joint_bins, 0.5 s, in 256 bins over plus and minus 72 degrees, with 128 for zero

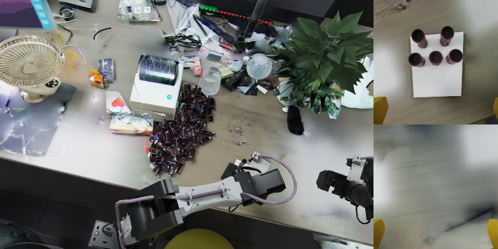R joints -5 67 58 -53 3 3, 278 -332 170, 46 -9 -88, -15 -99 2, 93. L joints -62 103 78 -41 -18 -38, 244 -48 118, 46 -20 -87, -35 -94 3, 94. Camera -52 194 1026, 44 -1 -90, 18 -98 11

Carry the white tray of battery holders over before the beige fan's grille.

128 128 128 128 128 129 255 128 130 122 136 128 128 255
